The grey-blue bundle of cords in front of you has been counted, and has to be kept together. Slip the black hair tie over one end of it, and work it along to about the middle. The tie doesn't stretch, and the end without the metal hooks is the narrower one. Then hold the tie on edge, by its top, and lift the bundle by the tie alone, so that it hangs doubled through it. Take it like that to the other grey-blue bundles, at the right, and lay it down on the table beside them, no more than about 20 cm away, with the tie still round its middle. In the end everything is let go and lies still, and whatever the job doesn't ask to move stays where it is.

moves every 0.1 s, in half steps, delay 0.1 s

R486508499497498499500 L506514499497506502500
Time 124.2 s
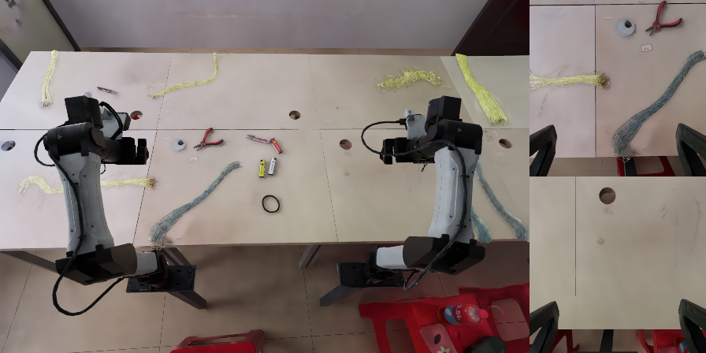C559 R602669367499589545600500504098 L410666368501588547600499500098

R468516498495496499500 L512526497493514504500
R430540496489490497487 L528560492484532508491
R401556495485486495487 L542582488478546511491
R381568493484484493482 L553602487474560516487
R378566495486488492489 L554604486474566518492
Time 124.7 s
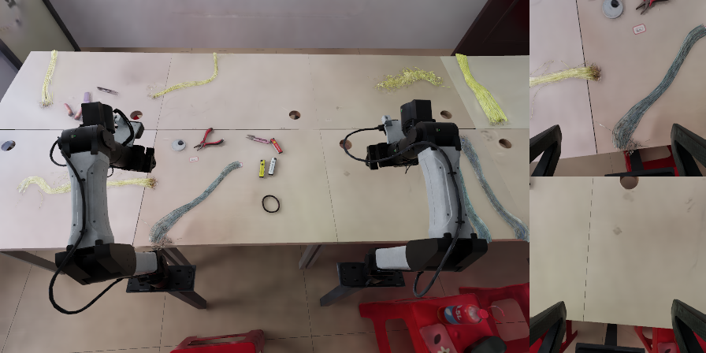C559 R588677366495593536599499515084 L415677366505593536599500485088

R380568499486492492484 L551604488476568519489
R378572504484494493490 L548606490475568520493
R378578507481494493484 L547614492474564518489
R375578506483492492489 L545620493473562517492
R374578504484492493484 L538622493476558515488
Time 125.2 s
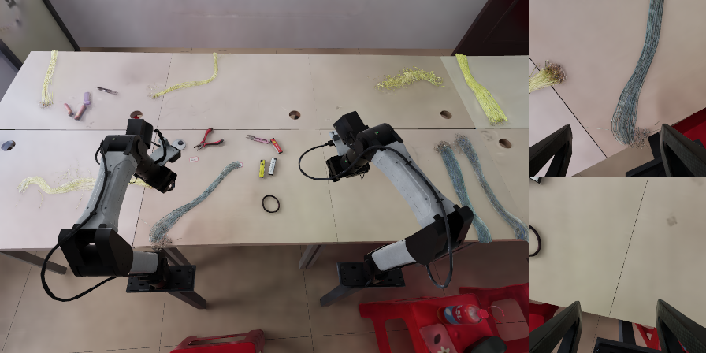C559 R561692363495597522595498532059 L427701363507599514583502445071

R373576503484490493489 L535624495479554515492
R377576505485490495484 L528616497484544512500
R376572508487490498489 L523608500487538510500
R384578505488490500484 L515578502493526507500
R389584502488490500489 L510554505498518504500
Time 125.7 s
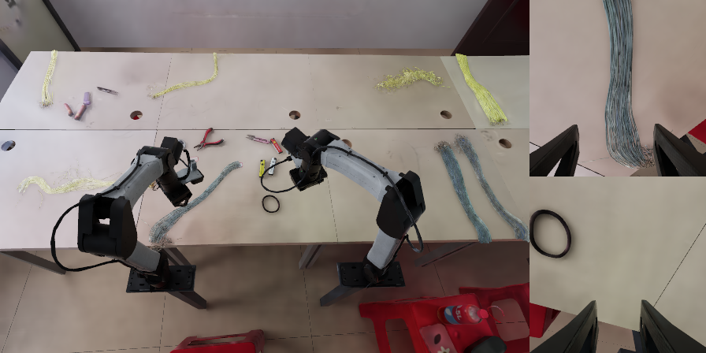C559 R536710363501600508590496543034 L434725360502600498563497422061

R407584501489492502493 L505526504499510503500
R421582501490492504500 L502512499499506503500
R445560503493496504500 L500506493497504502500
R458540504 L500506488494504501500
R472516503 L500506484492504502500
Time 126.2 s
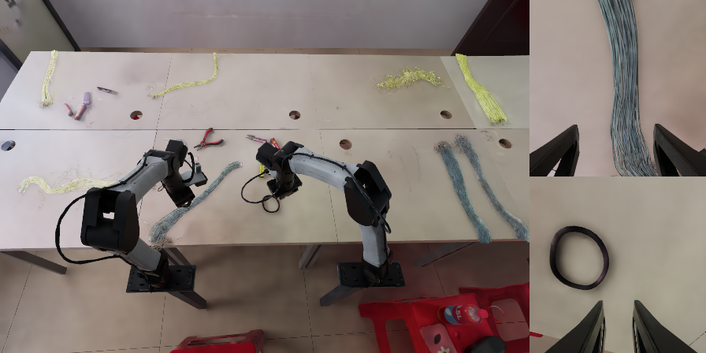C559 R522728363502600501587498549025 L435729363501600500559500419061

R479502504 L500506484492504502500
R486498499 L500506484492502502500
R488498500 L500506484492502502500
R492500498 L497504488494500501500
R492498498 L498502492
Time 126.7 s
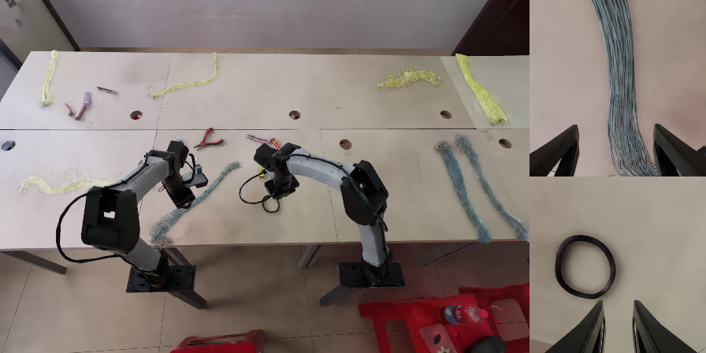C559 R520729363501600502587499549025 L435730361500600498558498419061

R493500497
R495502496
R500502496
R502502496
hold
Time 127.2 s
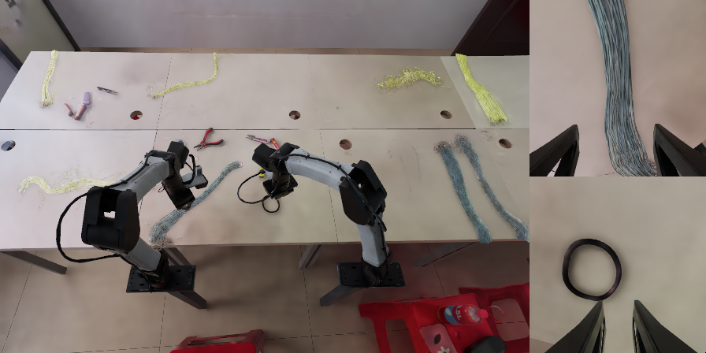C559 R518729363500600502587500549025 L435730360500600497558497418061

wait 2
R500512504 L504512502
R496524509 L508524505
R494544513 L510544508
R492556517 L513554513
R493554516 L512550516506500499500
R499550510 L510540520508498498500
